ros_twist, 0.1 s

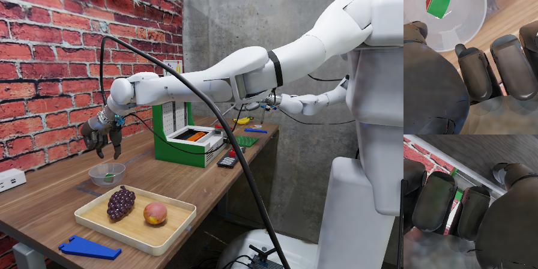R 451 -132 212, 79 23 -56, -58 0 -81, 3, tips -13 -150 240, -13 -161 242, -3 -137 150, 18 -140 143, 34 -152 127. L 701 426 105, -1 -1 -100, 96 27 -2, 41, tips -48 141 239, -47 190 238, -19 146 142, 0 150 131, 19 159 122. Camera 42 970 418, 45 -85 -28, -88 -47 0

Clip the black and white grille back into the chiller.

right_twist: {linear: {x: 0.007, y: 0.105, z: 0.007}, angular: {x: 0.04, y: -0.15, z: -0.02}}
right_gripper: {position: 0.000}
right_thumb: {thumb_x: 0.000, thumb_y: 0.000, thumb_z: 0.000}
right_index: {index_x: 0.000, index_y: 0.000, index_z: 0.000}
right_middle: {middle_x: 0.000, middle_y: 0.000, middle_z: 0.000}
right_ring: {ring_x: 0.000, ring_y: 0.000, ring_z: 0.000}
right_little: {little_x: 0.000, little_y: 0.000, little_z: 0.000}
left_twist: {linear: {x: -0.056, y: -0.088, z: 0.043}, angular: {x: -0.18, y: 0.06, z: -0.10}}
left_gripper: {position: 0.044}
left_thumb: {thumb_x: 0.000, thumb_y: 0.000, thumb_z: 0.000}
left_index: {index_x: 0.000, index_y: 0.000, index_z: 0.000}
left_middle: {middle_x: 0.000, middle_y: 0.000, middle_z: 0.000}
left_ring: {ring_x: 0.000, ring_y: 0.000, ring_z: 0.000}
left_little: {little_x: 0.000, little_y: 0.000, little_z: 0.000}
